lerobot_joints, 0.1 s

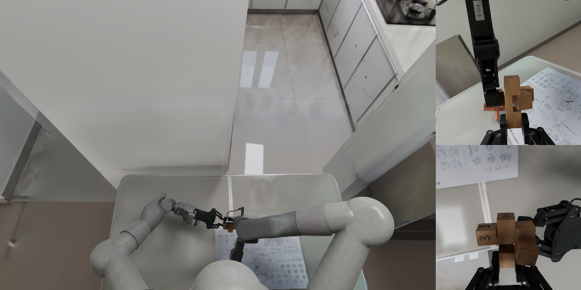R joints 119 27 -129 -127 -5 13 46, 335 -35 215, 33 17 -93, 2 98 19, 18. L joints -52 34 92 -62 -59 -53 -67, 330 1 178, -31 -95 -3, -89 30 -34, 18. Camera 79 29 1342, 48 -1 -88, -2 -100 0
{"right_j1.pos": 119.0, "right_j2.pos": 27.2, "right_j3.pos": -128.6, "right_j4.pos": -127.2, "right_j5.pos": -5.2, "right_j6.pos": 13.0, "right_j7.pos": 46.0, "right_grip.pos": 25, "left_j1.pos": -51.8, "left_j2.pos": 34.4, "left_j3.pos": 91.7, "left_j4.pos": -62.5, "left_j5.pos": -59.2, "left_j6.pos": -52.7, "left_j7.pos": -66.7, "left_grip.pos": 25}

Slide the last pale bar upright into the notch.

{"right_j1.pos": 119.0, "right_j2.pos": 27.2, "right_j3.pos": -128.6, "right_j4.pos": -127.2, "right_j5.pos": -5.2, "right_j6.pos": 13.0, "right_j7.pos": 46.0, "right_grip.pos": 4, "left_j1.pos": -51.8, "left_j2.pos": 33.9, "left_j3.pos": 91.7, "left_j4.pos": -62.2, "left_j5.pos": -59.1, "left_j6.pos": -52.5, "left_j7.pos": -66.5, "left_grip.pos": 4}
